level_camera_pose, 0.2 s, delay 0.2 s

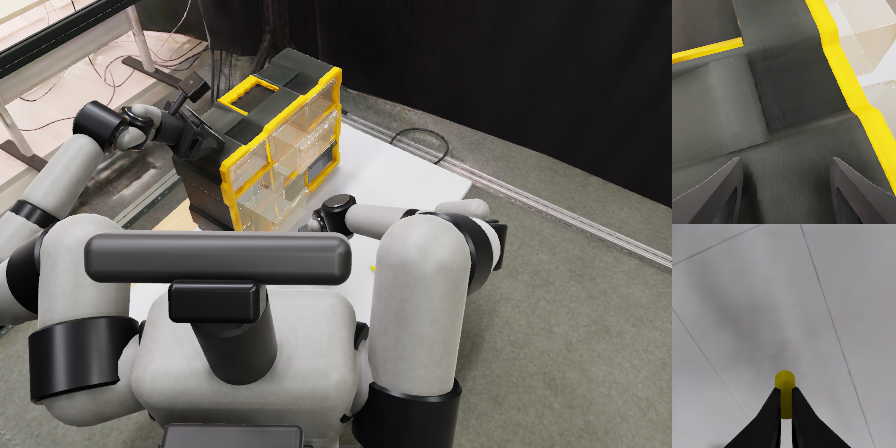R -23 947 640, 0 100 2, -56 -2 83, 5. L -236 678 749, 59 65 49, 63 2 -78, 46. Camera 1004, 0 78 62, 100 0 0
R494737410500600502444498583005 L441669437559565549563502422046

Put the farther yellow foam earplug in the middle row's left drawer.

R495735409500600501444499583006 L440673436558567547563500423046
